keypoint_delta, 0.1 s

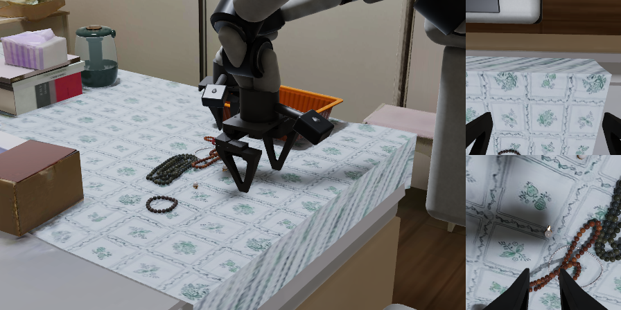R -11 511 1364, -1 100 0, -97 -1 25, 24. L 41 440 972, 3 100 0, -56 1 -83, 89. Camera 616, 0 39 92, 100 0 0

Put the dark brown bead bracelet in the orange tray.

R480499466507500503497501499 L500500500503500503498500496
